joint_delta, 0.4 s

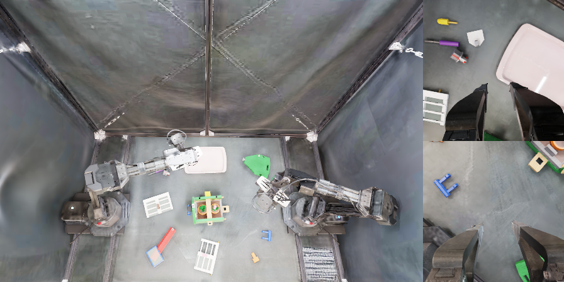R joints -23 -32 44 20 70 -75, 26 -244 166, -24 25 -94, 70 71 1, 35. L joints 22 16 -3 21 83 -106, 216 112 152, 30 21 -93, 54 -84 -2, 27. Camera -208 8 1243, 44 -2 -90, 0 -100 3

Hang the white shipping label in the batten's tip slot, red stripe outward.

R500500500500500500501 L559479602472408498499
